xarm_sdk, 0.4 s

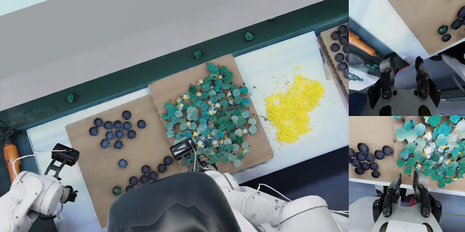R 193 -113 45, 33 6 -94, 17 -99 0, 30. L 259 271 94, 0 0 -100, -64 -77 0, 46. Camera 183 -38 1296, 14 -5 -99, -33 -94 0
right.set_servo_cartesian([193.2, -113.2, 45.0, 180.0, -19.8, 9.5])
right.set_gripper_position(211)
left.set_servo_cartesian([259.3, 270.9, 93.6, 179.9, 0.0, -40.1])
left.set_gripper_position(327)

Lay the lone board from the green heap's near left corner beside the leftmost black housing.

right.set_servo_cartesian([194.0, -113.0, 36.8, 179.9, -20.0, 9.7])
right.set_gripper_position(203)
left.set_servo_cartesian([259.3, 270.4, 93.6, 179.8, 0.0, -40.0])
left.set_gripper_position(338)
